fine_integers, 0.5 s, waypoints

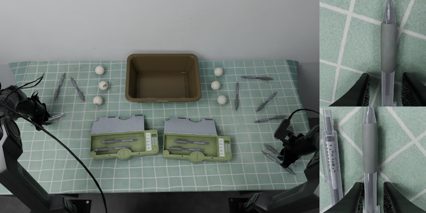R 197 -472 13, -2 1 -100, 76 -66 -2, 19. L 352 450 16, 0 -7 -100, 94 33 -3, 28. Camera 4 12 871, 42 -2 -91, -2 -100 1
19662,-47174,1300,-28458,-12982,181,1851,35211,44999,1561,17890,25366,-895,2770

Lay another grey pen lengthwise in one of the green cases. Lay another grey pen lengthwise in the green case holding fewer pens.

19593,-46891,965,-28388,-13189,180,262,35501,44509,1073,17852,25332,-868,100
